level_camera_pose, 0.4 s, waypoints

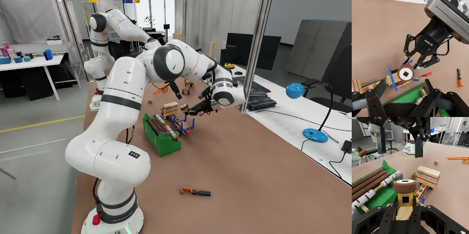R 76 545 925, -75 53 41, 47 -1 88, 32. L 22 462 950, 47 85 -24, 10 -32 -94, 84. Camera 716, 0 53 85, 100 0 0
R519636481425553541547499588032 L505615488547585476510468406084

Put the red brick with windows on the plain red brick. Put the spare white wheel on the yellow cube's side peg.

R519636481425553540547499588000 L505615488547585476509468406083
